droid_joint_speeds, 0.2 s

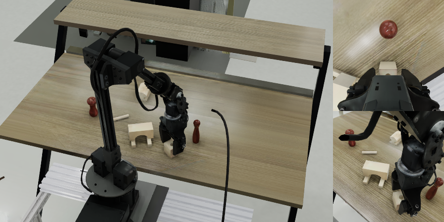R joints -21 -4 51 1 42 17, 187 -75 33, -1 0 -100, -64 -77 1, 44. Camera -591 -293 839, 73 22 -65, 28 -96 0

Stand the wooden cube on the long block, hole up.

[0.01, 0.12, 0.02, 0.01, -0.14, 0.01, 0.12]
